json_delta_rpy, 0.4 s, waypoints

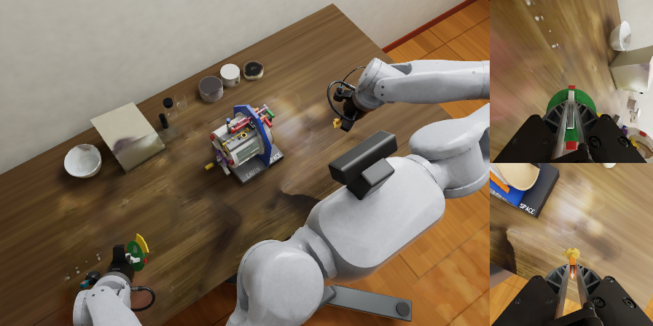R 281 -282 184, 21 -1 -98, 47 -88 11, 8. L 290 444 116, 51 -22 -83, 70 -47 54, 9. Camera -34 286 1134, 35 -23 -91, -56 -83 0

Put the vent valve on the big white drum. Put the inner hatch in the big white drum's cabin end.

{"right": {"position": {"x": 10.0, "y": 39.4, "z": 15.7}, "rotation": {"roll": -2.1, "pitch": 6.2, "yaw": 7.8}, "grip": 0.00}, "left": {"position": {"x": -2.2, "y": -25.5, "z": 5.0}, "rotation": {"roll": -4.1, "pitch": 0.1, "yaw": -1.2}, "grip": 0.00}}
